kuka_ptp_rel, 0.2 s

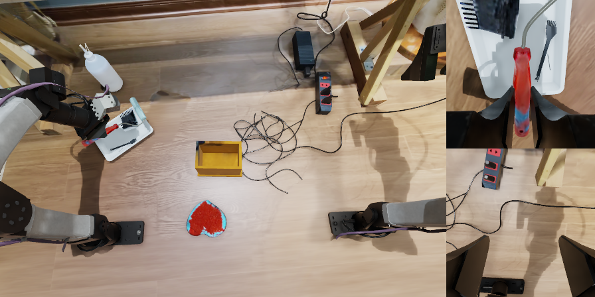R joints -10 93 115 -79 -6 -14, 339 -448 306, 56 2 -83, 9 -99 4, 86. L joints 10 97 73 -57 19 67, 322 430 86, 19 -30 -94, -86 -52 -1, 18. Camera 44 31 708, 31 0 -95, -4 -100 -2

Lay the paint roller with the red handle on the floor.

R: GRIP(87.0)
L: PTP_REL {A1 -0.01, A2 0.14, A3 0.02, A4 -0.16, A5 -0.03, A6 -0.01}
L: GRIP(0.0)
